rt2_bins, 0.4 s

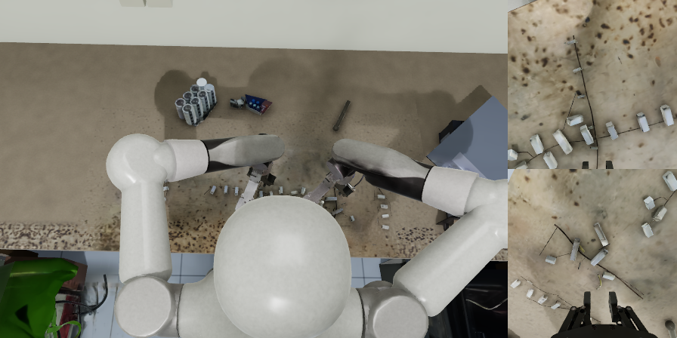R 360 -219 118, 5 -12 -99, 77 64 -4, 23. L 400 14 49, 1 0 -100, 35 94 0, 21. Camera -10 37 1220, 36 0 -93, 2 -100 1

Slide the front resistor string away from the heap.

0 128 128 128 128 128 128 167 129 128 105 128 128 128 174
